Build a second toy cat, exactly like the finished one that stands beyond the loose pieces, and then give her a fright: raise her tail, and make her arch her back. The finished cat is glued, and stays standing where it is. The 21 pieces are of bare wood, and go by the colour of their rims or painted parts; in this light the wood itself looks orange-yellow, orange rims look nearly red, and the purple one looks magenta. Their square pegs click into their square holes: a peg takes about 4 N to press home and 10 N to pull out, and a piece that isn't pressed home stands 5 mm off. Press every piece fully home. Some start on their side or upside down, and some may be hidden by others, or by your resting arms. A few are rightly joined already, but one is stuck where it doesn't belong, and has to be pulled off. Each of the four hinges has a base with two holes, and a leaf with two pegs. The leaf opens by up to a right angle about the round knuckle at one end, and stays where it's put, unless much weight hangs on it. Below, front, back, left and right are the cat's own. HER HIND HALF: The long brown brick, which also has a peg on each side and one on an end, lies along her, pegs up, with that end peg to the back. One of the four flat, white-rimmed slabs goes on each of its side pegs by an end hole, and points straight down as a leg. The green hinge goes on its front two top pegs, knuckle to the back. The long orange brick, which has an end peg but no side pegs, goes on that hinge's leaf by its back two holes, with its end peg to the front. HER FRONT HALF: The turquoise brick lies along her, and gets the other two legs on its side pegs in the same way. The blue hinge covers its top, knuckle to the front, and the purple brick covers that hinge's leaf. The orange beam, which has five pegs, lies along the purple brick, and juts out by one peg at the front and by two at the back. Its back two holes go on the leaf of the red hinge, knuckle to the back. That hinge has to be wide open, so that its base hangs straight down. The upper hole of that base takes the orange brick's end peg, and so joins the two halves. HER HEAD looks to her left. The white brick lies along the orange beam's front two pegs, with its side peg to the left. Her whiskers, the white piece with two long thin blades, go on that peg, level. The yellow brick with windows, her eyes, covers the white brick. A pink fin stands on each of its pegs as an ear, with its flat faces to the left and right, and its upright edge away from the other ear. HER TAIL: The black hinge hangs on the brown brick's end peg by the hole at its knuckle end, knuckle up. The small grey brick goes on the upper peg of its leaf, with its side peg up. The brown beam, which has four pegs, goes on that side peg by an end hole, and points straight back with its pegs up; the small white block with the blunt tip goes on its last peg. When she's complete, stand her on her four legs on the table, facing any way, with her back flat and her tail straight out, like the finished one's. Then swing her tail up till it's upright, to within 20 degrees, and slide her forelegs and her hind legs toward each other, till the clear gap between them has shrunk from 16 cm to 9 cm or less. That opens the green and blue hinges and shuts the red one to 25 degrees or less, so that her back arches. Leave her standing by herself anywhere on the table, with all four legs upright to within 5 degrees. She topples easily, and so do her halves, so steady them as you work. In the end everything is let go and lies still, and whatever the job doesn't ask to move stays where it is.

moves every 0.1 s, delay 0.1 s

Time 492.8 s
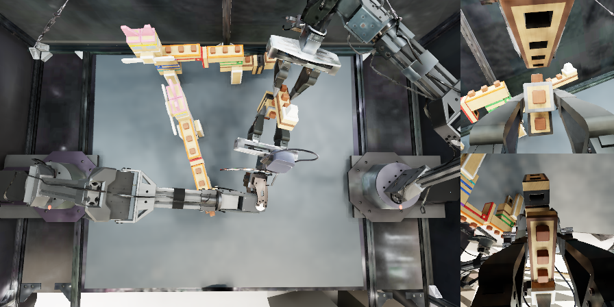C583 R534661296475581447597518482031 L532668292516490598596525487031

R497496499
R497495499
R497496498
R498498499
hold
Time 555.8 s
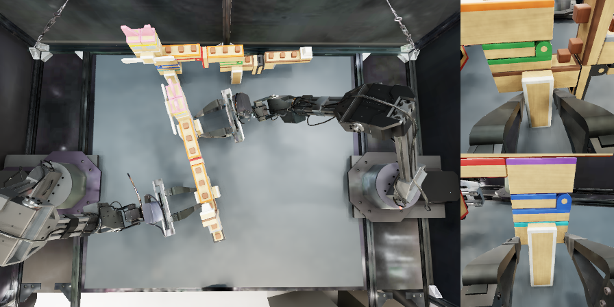C583 R476698292403500475475501597049 L481701238594518529529503404031

hold
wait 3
R500500500500500501460
R500500500499500501460
R500500500500499501465
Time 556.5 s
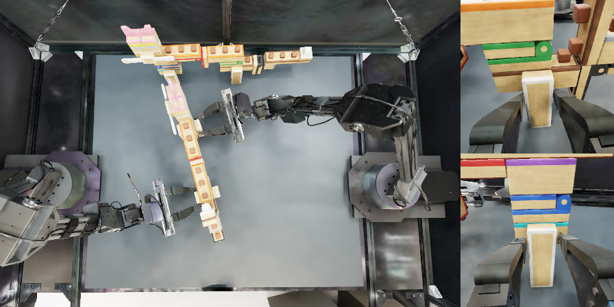C583 R476698292403500475475501597033 L481701238594518529529503404031

R501501500500499500470
R501500500500500500470
R501501501500500500470
R501500499 L500500501
R502501497 L499500503
R502500496 L499499504
R502500494 L499499506
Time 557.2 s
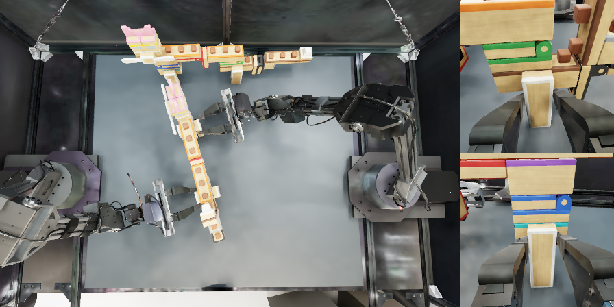C583 R476698292403499475475501597031 L481701238594518528528503404031

R503500492 L498499507
R503500490 L498500509
R503500488 L498500511
R503500487 L498499513
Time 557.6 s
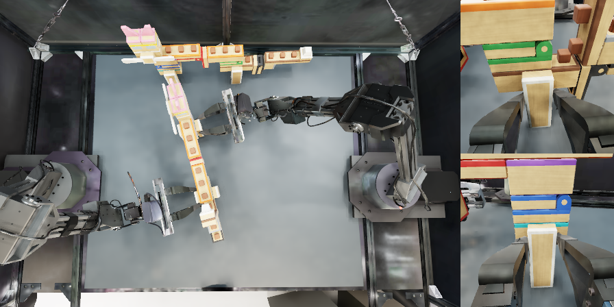C583 R477698292403499476476502597031 L481701238595518527526503404031

R503499484 L497499515
R503499482 L497499517500497500490
R503499480 L497499519500496500490
R503499477501497499490 L496499521499496500490
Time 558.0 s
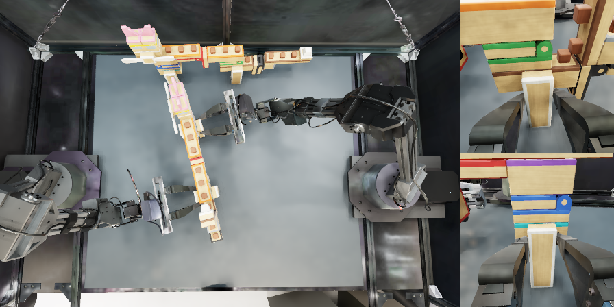C583 R477698292402498478478503598031 L481701238595518525524504403031

R502499475501496499490 L496499522499495500490
R502499474502496500490 L496499523499494500490
R501499475502495500490 L497499520499494500490
R501500473501495499490 L497499520499495500490
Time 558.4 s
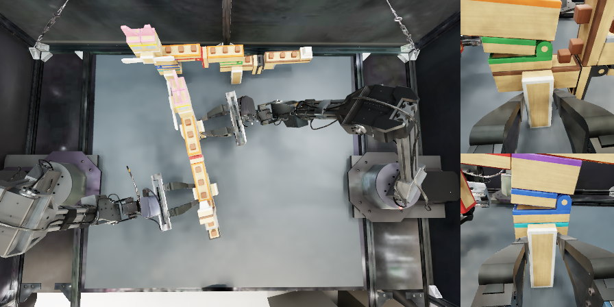C583 R478698292402498480480502598031 L480701241595519525524504403031

R501499473501495499490 L498500518499496500490
R501498473501495499490 L498499517499496499490
R501499474500495499490 L498499516499496499490
R501499476500495500490 L497499516499496499490
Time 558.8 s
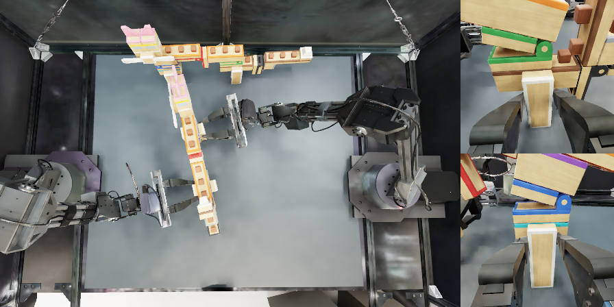C583 R479698290402499480480501598031 L479701243595519525525504403031

R500498477500495500490 L498499514499496499490
R500498477500495500490 L498499514499496499490
R501499478500496499490 L498499513500497500490
R501499478501496499490 L498499513500497500490
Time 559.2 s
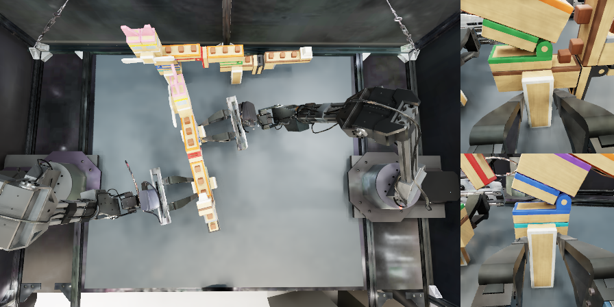C583 R479698288402499479479502598031 L479701244595519526526504403031

R501499478501496499490 L497500513500497500490
R501499478501496500490 L497499513500497499490
R501499479500496500490 L497499513499497500490
R500499482500496499490 L499500510499497500490
